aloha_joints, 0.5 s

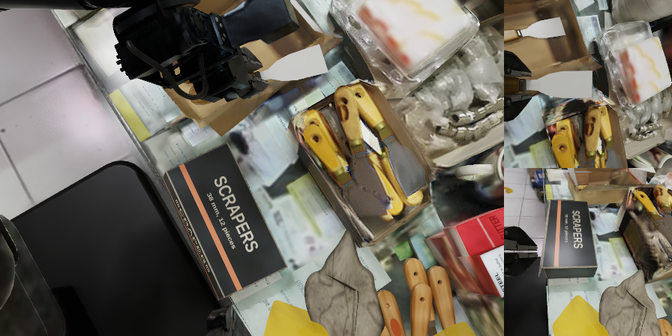R joints 47 -30 -12 -138 -93 58 -31, 175 -155 130, 31 53 -79, -9 -81 -57, 2. L joints -11 29 -28 -117 95 66 72, 376 103 146, 45 -14 -88, -25 -97 2, 21. Camera 239 -122 951, 9 14 -99, 85 -52 0
[-0.184, 0.498, -0.484, -2.038, 1.661, 1.159, 1.251, 0.20, 0.828, -0.523, -0.213, -2.411, -1.619, 1.015, -0.546, 0.02]

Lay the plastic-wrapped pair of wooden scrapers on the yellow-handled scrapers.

[-0.654, 0.352, -0.784, -1.787, 1.613, 1.407, 0.926, 0.00, 0.829, -0.522, -0.216, -2.413, -1.618, 1.014, -0.545, 0.02]
